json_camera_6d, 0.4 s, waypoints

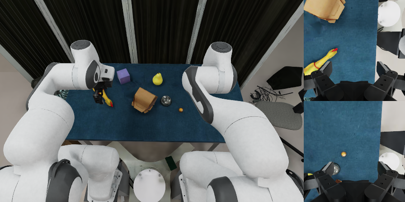R 247 -26 922, 2 49 87, -2 87 -49, 85. L -246 -29 938, 3 53 85, -4 85 -53, 85. Camera 1090, -1 -51 -86
{"right": {"position": [0.247, -0.026, 0.922], "rotation": [1.000, 0.002, -0.027, -0.015, 0.871, -0.491], "gripper": 0.085}, "left": {"position": [-0.246, -0.029, 0.938], "rotation": [0.999, 0.022, -0.044, -0.042, 0.849, -0.527], "gripper": 0.085}}

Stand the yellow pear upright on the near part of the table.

{"right": {"position": [0.149, -0.112, 1.053], "rotation": [1.000, 0.009, -0.021, -0.019, 0.862, -0.506], "gripper": 0.085}, "left": {"position": [-0.246, -0.029, 0.938], "rotation": [0.999, 0.022, -0.044, -0.042, 0.849, -0.527], "gripper": 0.085}}
